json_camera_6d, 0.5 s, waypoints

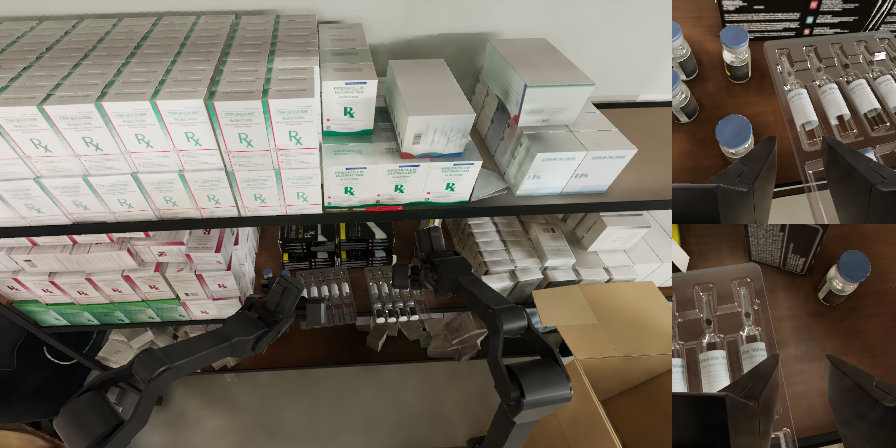R 239 147 910, 14 21 97, 99 3 -15, 23. L -104 193 864, 16 -6 99, 99 0 -16, 23. Camera 853, 0 -66 -75
{"right": {"position": [0.239, 0.147, 0.910], "rotation": [0.060, -0.977, 0.203, 0.989, 0.030, -0.147], "gripper": 0.023}, "left": {"position": [-0.104, 0.193, 0.864], "rotation": [-0.014, -0.998, -0.059, 0.987, -0.004, -0.161], "gripper": 0.023}}

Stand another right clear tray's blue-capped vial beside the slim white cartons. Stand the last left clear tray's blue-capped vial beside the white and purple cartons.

{"right": {"position": [0.205, 0.177, 0.889], "rotation": [-0.048, -0.701, 0.712, 0.998, -0.070, -0.001], "gripper": 0.023}, "left": {"position": [-0.069, 0.199, 0.870], "rotation": [-0.110, -0.839, 0.533, 0.984, -0.166, -0.057], "gripper": 0.023}}
